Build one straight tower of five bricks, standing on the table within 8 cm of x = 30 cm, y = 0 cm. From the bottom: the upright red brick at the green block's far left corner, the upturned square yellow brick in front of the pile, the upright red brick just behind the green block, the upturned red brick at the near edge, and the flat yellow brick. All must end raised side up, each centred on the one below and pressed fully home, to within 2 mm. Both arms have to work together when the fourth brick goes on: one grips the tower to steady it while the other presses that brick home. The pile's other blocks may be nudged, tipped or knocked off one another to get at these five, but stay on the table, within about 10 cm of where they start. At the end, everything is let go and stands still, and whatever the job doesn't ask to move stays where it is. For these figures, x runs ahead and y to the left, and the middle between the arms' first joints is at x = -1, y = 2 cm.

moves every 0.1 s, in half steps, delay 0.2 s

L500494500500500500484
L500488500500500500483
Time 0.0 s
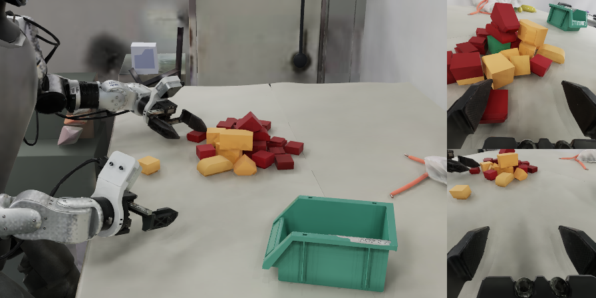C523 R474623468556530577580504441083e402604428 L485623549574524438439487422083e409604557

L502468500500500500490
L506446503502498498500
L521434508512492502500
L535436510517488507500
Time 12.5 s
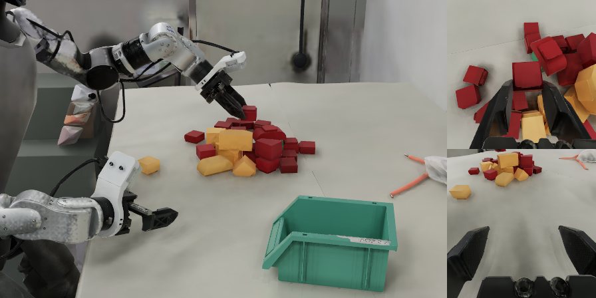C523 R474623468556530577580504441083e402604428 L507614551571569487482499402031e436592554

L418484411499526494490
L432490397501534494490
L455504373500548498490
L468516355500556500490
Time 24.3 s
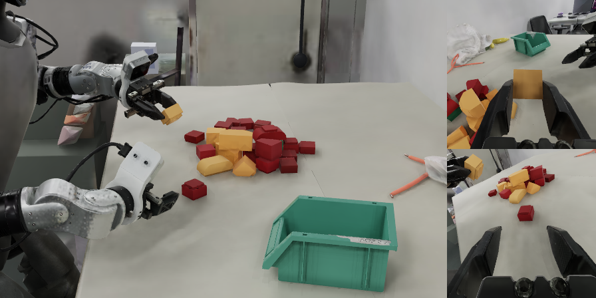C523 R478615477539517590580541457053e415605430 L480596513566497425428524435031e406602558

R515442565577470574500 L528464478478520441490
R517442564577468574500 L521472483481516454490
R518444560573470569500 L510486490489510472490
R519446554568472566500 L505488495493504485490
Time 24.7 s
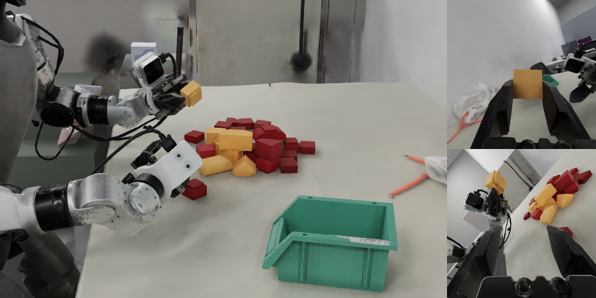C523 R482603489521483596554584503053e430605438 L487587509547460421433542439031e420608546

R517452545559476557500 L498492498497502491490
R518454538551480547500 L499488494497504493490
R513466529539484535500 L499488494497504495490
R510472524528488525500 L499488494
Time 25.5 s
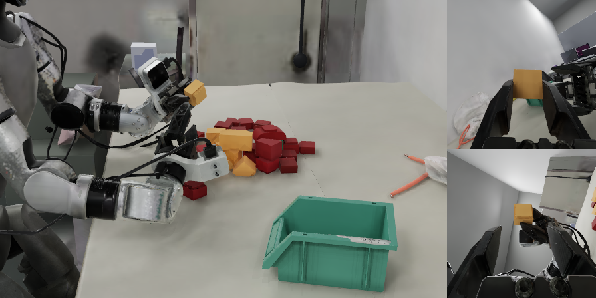C523 R486594499521452585513588547053e439604449 L488587509545457422434543438031e424607543

R499486506 L497488493
R499486508 L499492494
R501488508 L499494494
R501486506 L499496494
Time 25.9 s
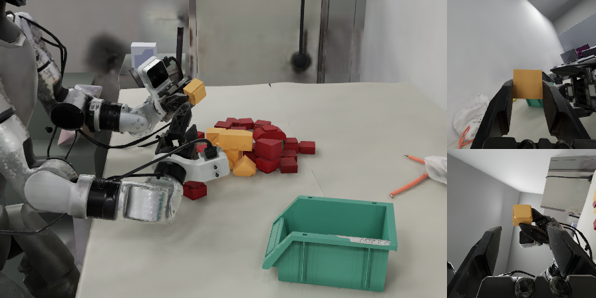C523 R486594499521451585512587547053e440604449 L488587509545457422434544438031e424607543

R499488506 L499496496
R499488506 L499496496
R499488506 L499496496
R499488506 L499496496
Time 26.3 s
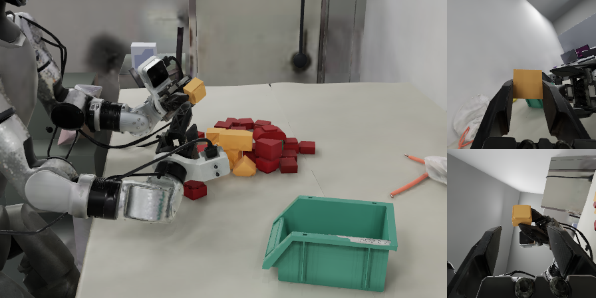C523 R486594499521451585512587547053e440604449 L488586509544456422434544439031e425607543

R499488506 L499496496
R499488506 L499498496
R499488506 L499498496
R499492506
R499496504
R497498504
hold
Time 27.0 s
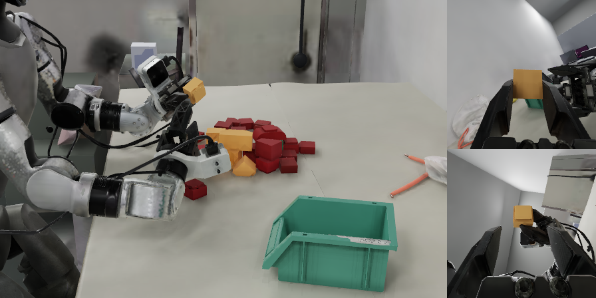C523 R486593499520450584513587548053e440604449 L488586508544456422434544439031e425607543

hold
hold
hold
hold
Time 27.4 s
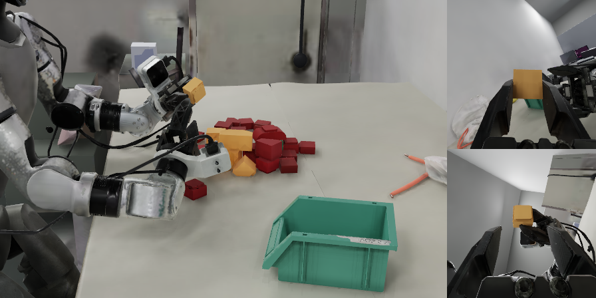C523 R486592500519450584513587548053e440604450 L488586508544456422434544439031e425607543

hold
R501496506
R502494513
R502486523498500500500
R505480531
R505476531
R506478525498500498500
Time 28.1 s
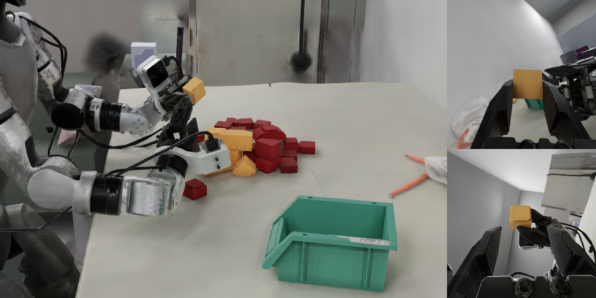C523 R486591504520451585512587547053e440604452 L488586508544456422434544439031e425607543

R506482521
R506480523
R506484523
R507484519
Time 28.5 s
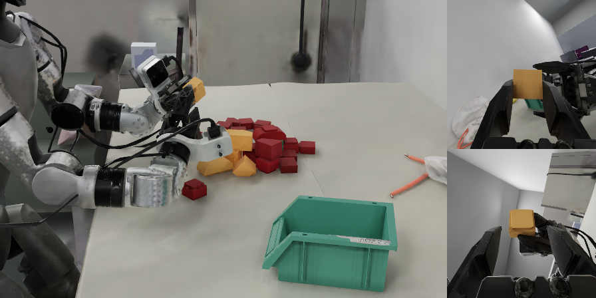C523 R487589508519452586512588547053e441604455 L488586508544456422434544439031e425607543

R506488513
R505492509
R503496505
R502496502
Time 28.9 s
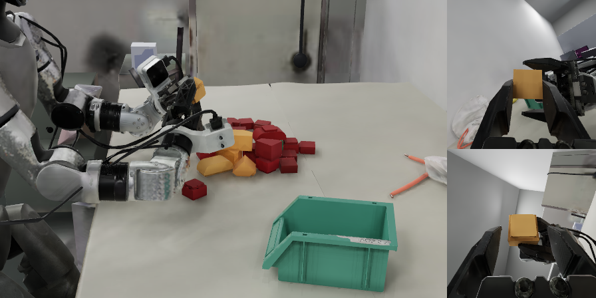C523 R487587510519452586512588547053e441603457 L488586508544456422434544439031e425607543

hold
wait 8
R500500500500500500460
R500500500500500500460
R500500500500500500461
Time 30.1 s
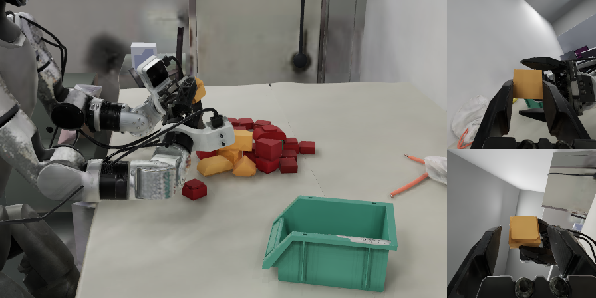C523 R488586511519451585513587547040e442603457 L488586508544456422434544439031e425607543

R500500500500500500470
R500500500500500500470
R500500500500500500470
hold
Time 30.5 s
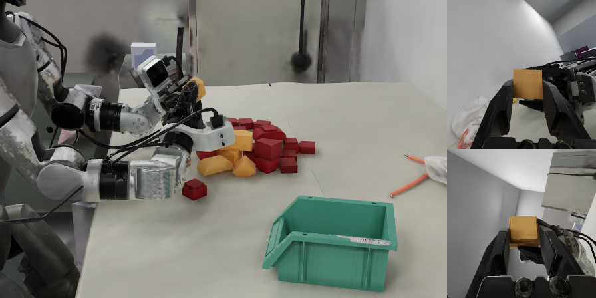C523 R488586511519452585513587547031e442603457 L488586508544456422434544439032e425607543

hold
hold
hold
L502500500500500500522
L502500500500500500522
L500500500500500500519
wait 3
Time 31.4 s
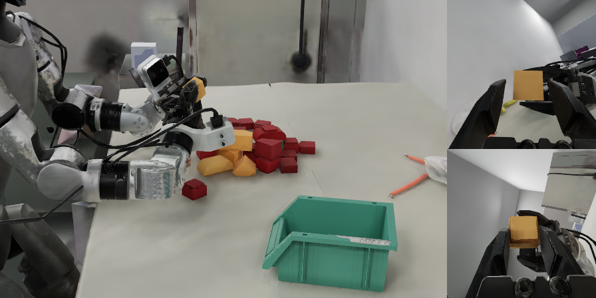C523 R488586511519452585513587547031e442603457 L488586508543456422434544439051e425607543

hold
L497506506
L494508511
L485518528502498502500
L480526545
L477534553506496515500
L476536555508494526500
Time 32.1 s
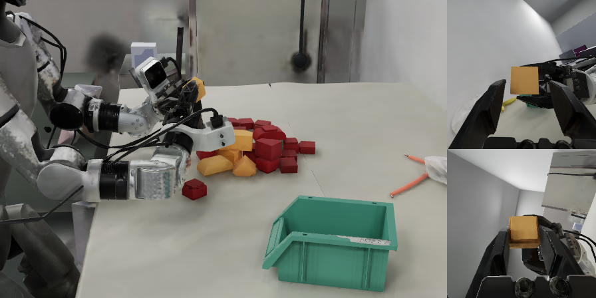C523 R488586511519452585513587547031e442603457 L485589511544457421434544440051e422608545

R499504494 L479538539515490543500
R498508487 L486534524519486554500
R496514477498500498490 L488538510525486567500
R493524472492500499490 L489544502530486576500
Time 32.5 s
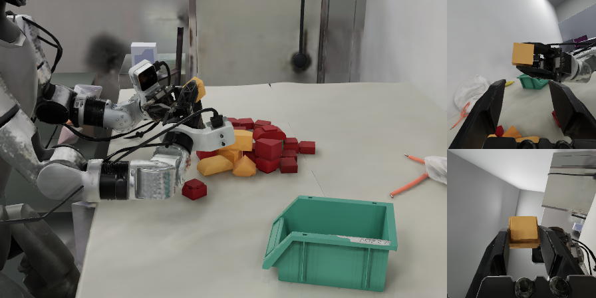C523 R488586510519451585514587548031e441603456 L481596519556475421428533438051e412605553

R494528479485502493490 L489542502528484576500
R494524487478504488490 L489542504524484573500
R497526491465510478490 L491536507520484560500
R501532492456514472490 L492530511516486549500
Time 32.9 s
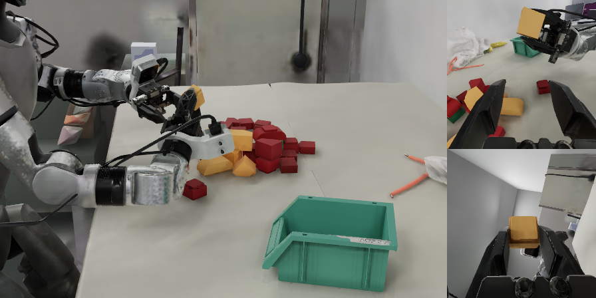C523 R487589506518455588517589542031e441604453 L479604519564517425423512437051e405597563

R502538490441516464490 L496516510511490532500
R502542488434518458490 L498508510505494519500
R505548483425522451490 L502502511503496509500
R505550481420524448490 L504498511
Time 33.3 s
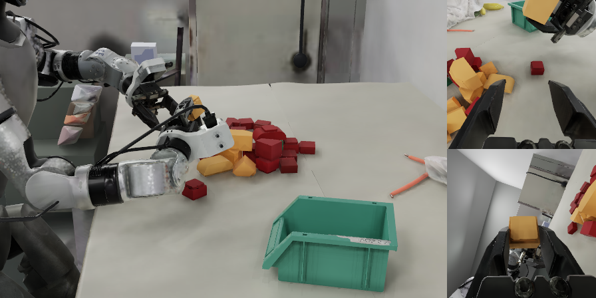C523 R487595505519481596537592511031e439604448 L478608519561537430425499434051e406592567

R508552479416526445490 L506494511
R508552479416526443490 L505494509
R508550477418526445490 L507494509
R508546475422524446490 L505494509
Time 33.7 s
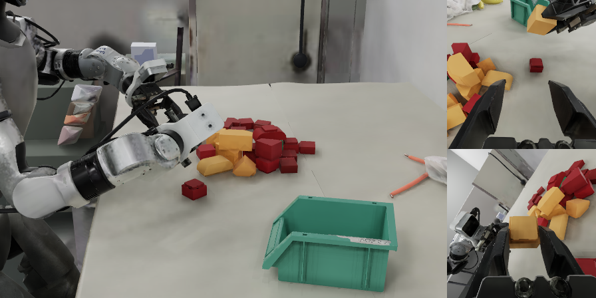C523 R487604502532520593562570464031e436605443 L477609519560538430425498434051e407592567

R510540475429522453490 L506496511
R510540475434520458490 L504496511
R508536479447518467490 L504496511
R506536479456516472490 L506496511
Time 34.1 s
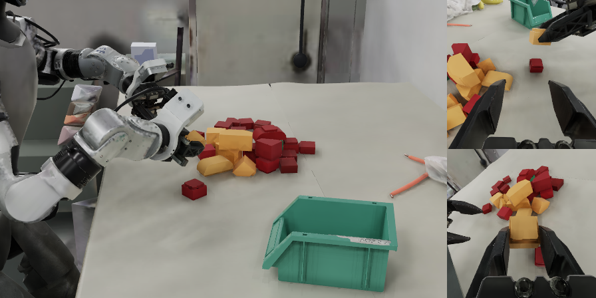C523 R488610499550544574571528435031e434605441 L477609519560538430425498434051e407592567

R507536481469512480490 L504496511
R507534483478510486490 L504496511
R509530485487508492490 L506496511
R508528487493508495490 L504496511
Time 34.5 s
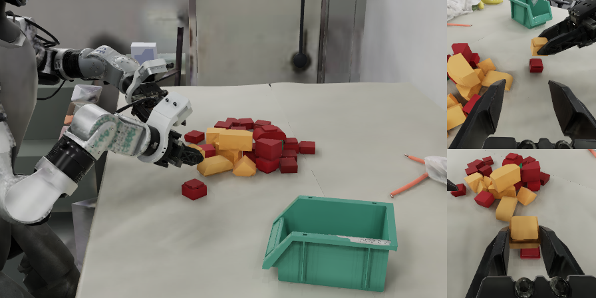C523 R488616498560551562570505429031e433606441 L477609519560538430425498434051e407592567

R508526487496506497490 L504496511
R508524487498506498490 L506496511
R506518487 L504496511
R506512487 L504496511
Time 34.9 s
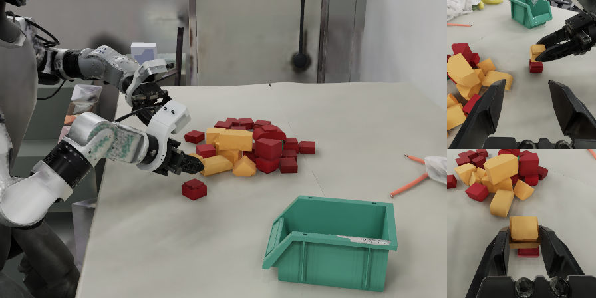C523 R488619498561551561569502428031e431606440 L477609519560538430425498434051e407592567

R506508487 L506496511
R506508487 L504496511
R506508487 L504496511
R506504489 L506496511
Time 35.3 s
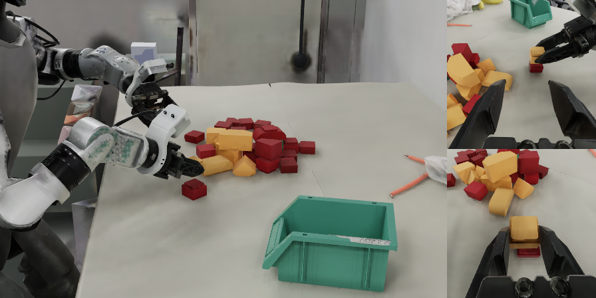C523 R489621497562550560569502427031e431606440 L477609519560538430425498434051e407592567

R504504490 L504496511
R504502490 L504496511
R503502492 L506496511
R503502492 L504496511
R503502492 L504496511
R503502492 L506496511
R503502492 L504496511
R503502492 L504496511
R503500494 L506496511
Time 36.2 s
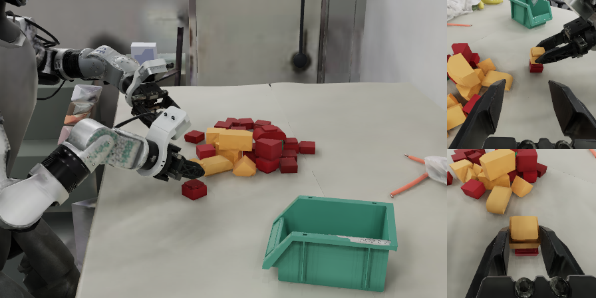C523 R489621497562551560568502427031e430606439 L477609519560538430425498434051e407592567

R503500496 L504496511
R503498496 L504496511
L506496511
L504496511
L504496511
L506496511
L504496511
L504496511
L506496511
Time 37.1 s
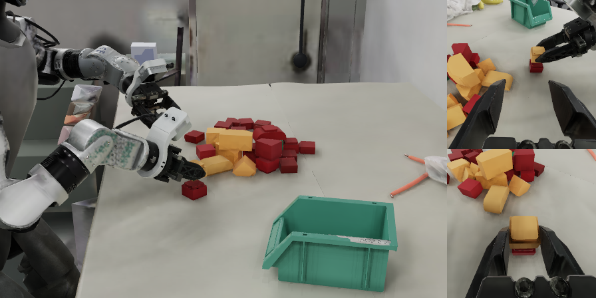C523 R489621496563551559568501426031e430607439 L477609519560538430425498434051e407592567

L504496511
L504496511
L506496511
L504496511
L504496511
R500502500 L506496511
R498504500 L504496511
R498510500 L504496511
R498514500 L506496511
R498514502 L504496511
R498516500 L504496511
R498514500498500500490 L506496511
R498514500 L504496511
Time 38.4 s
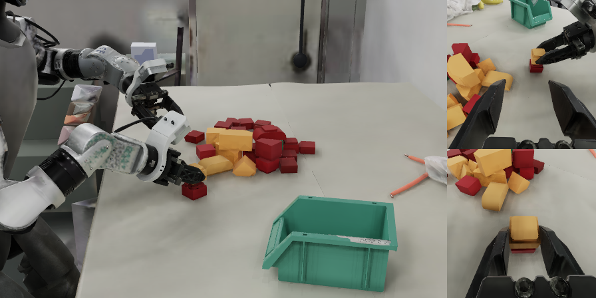C523 R489623496563550559567501426031e429607439 L477609519560538430425498434051e407592567

R498512502 L504496511
R496510499498500502490 L506496511
R496508499 L504496511
R496508501497498504490 L504496511
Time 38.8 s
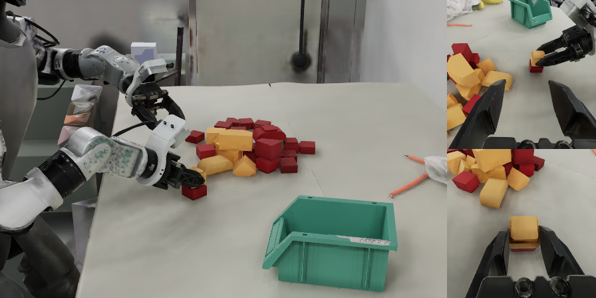C523 R489624496564551558567500426031e428607439 L477609519560538430425498434051e407592567

R496510501497492504490 L506496511
R494512499497488504490 L504496511
R494514499497492504490 L504496511
R494514499497500506490 L506496511
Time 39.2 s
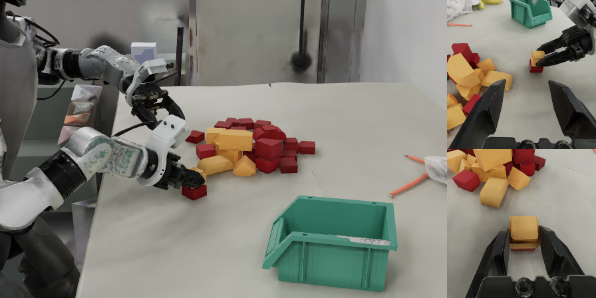C523 R489624495562551560570500428031e429607438 L477609519560538430425498434051e407592567

R494516497497512506490 L506496511
R492520497497520508490 L504496511
R491526494494516509490 L506496511
R488532490492508511490 L506496511
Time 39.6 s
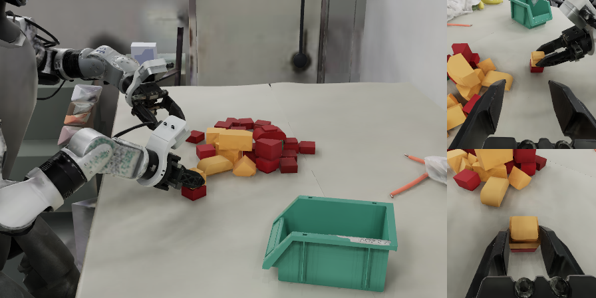C523 R489625496564551557566500425031e428607438 L477609519560538430425498434051e407592567

R480550484489498516490 L504496511
R477562482486494520490 L506496511
R475566480484494522490 L506496511
R475568480484496524490 L504496511
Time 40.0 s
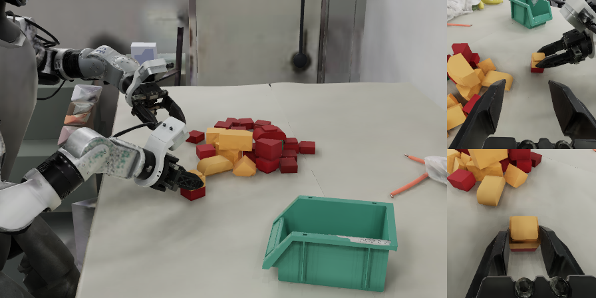C523 R489625495565551556565501424031e427608440 L477609519560538430425498434051e407592567

R475564480484498522490 L506496511
R475562480484500522490 L506496511
R484538487490500512490 L504496511
R492514497495500503490 L504496511
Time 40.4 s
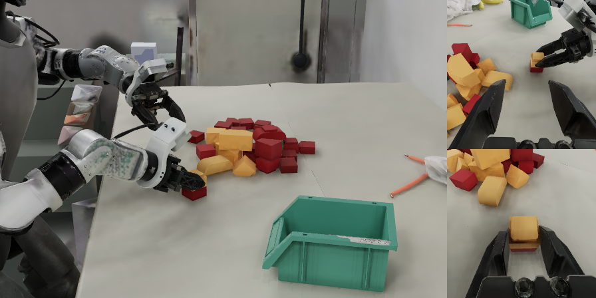C523 R489626495564551558567501426031e428607439 L477609519560538430425498434051e407592567

R498502500498498500490 L506496511
R501494504501498496490 L504496511
R499498504 L504496511
R497500504 L506496511
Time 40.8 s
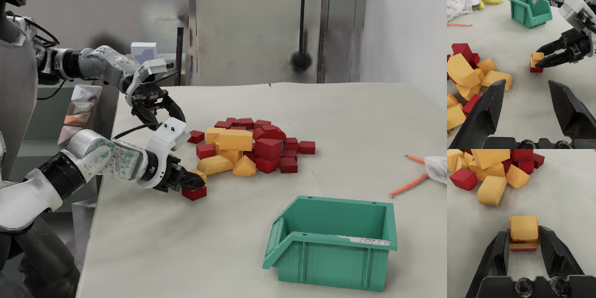C523 R489626495564551558567500426031e428607439 L477609519560538430425498434051e407592567

L504496511
R497500504 L504496511
R497500504 L504496511
R497500504 L506496511
R497500504 L504496511
R497500504 L505498509
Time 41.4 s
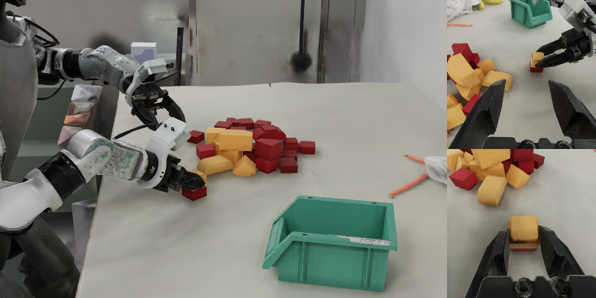C523 R489625495564551558567500426031e428607439 L478608519560538430425498434051e407592567

R497500504 L505498509
R497500504 L503498509
L503498509
L503498509
L503498507
L503500507
L503500505
L503500505
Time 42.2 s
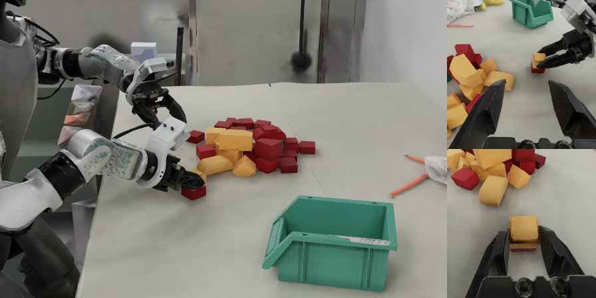C523 R489625496563551558568500426031e428607439 L478608520561538430425498434051e407592567

L503500505
L503500505
L503500505
L503500505
L503500505
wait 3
